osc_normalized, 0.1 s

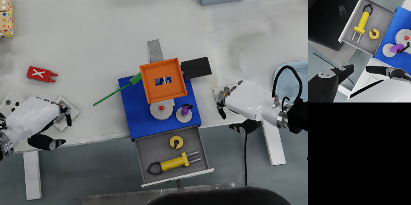R 339 -147 175, -24 40 -88, 81 59 5, 18, tips -15 125 191, -16 170 200, -26 128 150, -48 134 144, -69 139 137. L 329 224 190, -24 -66 -72, 94 -35 1, 33, tips 57 128 193, 60 184 201, 60 135 146, 80 139 136, 101 145 128. Camera 95 35 1181, 29 -1 -96, -5 -100 0

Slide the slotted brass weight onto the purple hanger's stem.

[0.000, 0.000, 0.000, 0.000, 0.000, 0.000, 0.54, 0.000, 0.000, 0.000, 0.000, 0.000, 0.000, 0.000, 0.000, 0.000, 0.000, 0.000, 0.000, 0.000, 0.000, 0.000, 0.040, 0.002, 0.004, 0.020, -0.007, -0.020, 0.23, 0.000, 0.000, 0.000, 0.000, 0.000, 0.000, 0.000, 0.000, 0.000, 0.000, 0.000, 0.000, 0.000, 0.000, 0.000]
